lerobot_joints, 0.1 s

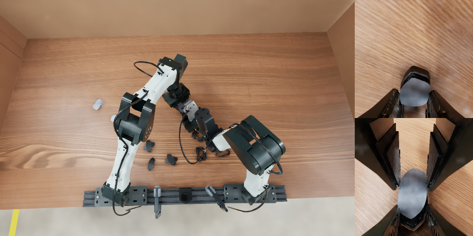R joints 35 113 31 49 -2 -3, 348 -8 14, 68 51 -52, 60 -80 0, 30. L joints -27 141 116 -73 17 -60, 376 14 28, -23 -17 -96, 57 -82 1, 25. Camera 19 0 903, 32 3 -95, -2 -100 -4
{"right_j1.pos": 34.8, "right_j2.pos": 112.7, "right_j3.pos": 31.3, "right_j4.pos": 48.5, "right_j5.pos": -2.2, "right_j6.pos": -3.0, "right_grip.pos": 32, "left_j1.pos": -27.0, "left_j2.pos": 140.6, "left_j3.pos": 116.1, "left_j4.pos": -73.0, "left_j5.pos": 16.6, "left_j6.pos": -59.8, "left_grip.pos": 26}

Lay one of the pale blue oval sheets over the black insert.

{"right_j1.pos": 35.2, "right_j2.pos": 112.5, "right_j3.pos": 31.8, "right_j4.pos": 47.3, "right_j5.pos": -2.3, "right_j6.pos": -2.8, "right_grip.pos": 26, "left_j1.pos": -27.7, "left_j2.pos": 140.7, "left_j3.pos": 115.7, "left_j4.pos": -72.7, "left_j5.pos": 16.6, "left_j6.pos": -61.7, "left_grip.pos": 22}
